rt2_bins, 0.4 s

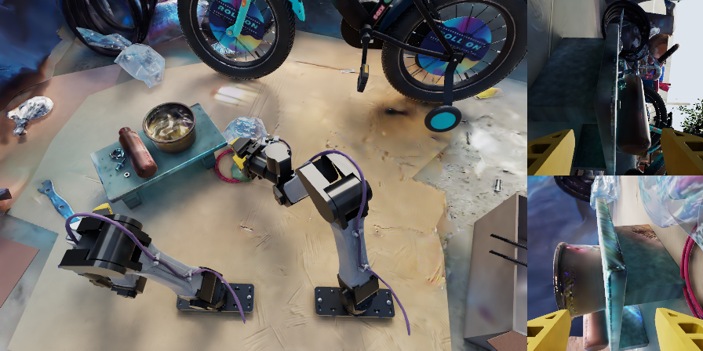R 406 155 110, 59 80 -15, -10 -11 -99, 56. L 187 476 112, 97 25 -3, 2 4 100, 58. Camera -157 36 890, 52 3 -85, 4 -100 -1

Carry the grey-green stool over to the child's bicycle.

0 128 128 128 128 128 128 103 128 128 128 128 128 128 97
